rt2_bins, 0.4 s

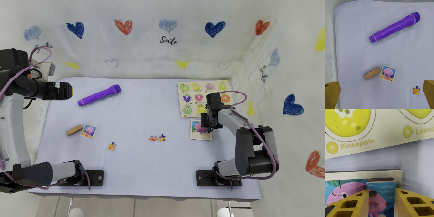R 262 -290 22, 22 -2 -98, -11 -99 0, 28. L 268 352 308, 47 0 -89, 1 -100 1, 94. Camera -114 -46 907, 46 -1 -89, 0 -100 1

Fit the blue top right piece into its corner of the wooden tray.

0 127 128 128 128 127 128 194 128 128 128 128 128 128 0
